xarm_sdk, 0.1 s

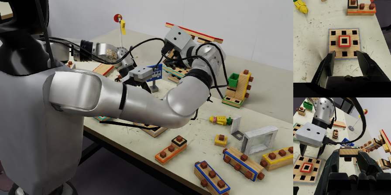R 367 -102 201, 30 85 -43, 89 -8 46, 31. L 299 -61 59, -9 -66 -74, -99 17 -2, 43. Camera -253 -467 541, 67 49 -55, 59 -81 0
right.set_servo_cartesian([366.8, -101.8, 201.1, 133.0, -51.1, 124.9])
right.set_gripper_position(321)
left.set_servo_cartesian([299.1, -61.0, 59.0, -178.2, -41.9, -100.7])
left.set_gripper_position(446)

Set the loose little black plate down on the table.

right.set_servo_cartesian([367.0, -101.6, 200.9, 133.0, -51.1, 124.9])
right.set_gripper_position(0)
left.set_servo_cartesian([299.3, -61.1, 59.4, -178.3, -41.9, -100.7])
left.set_gripper_position(462)
